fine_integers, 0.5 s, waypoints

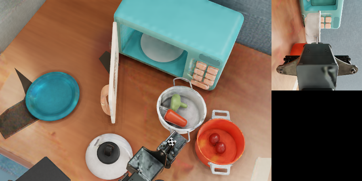R 304 -62 79, 97 -17 -17, 16 -4 99, 3. Camera 82 -108 768, 36 20 -91, 49 -87 0
30376,-6214,7937,14295,11804,10156,251

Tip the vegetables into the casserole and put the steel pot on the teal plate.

29523,-6318,8800,14824,11244,9296,0
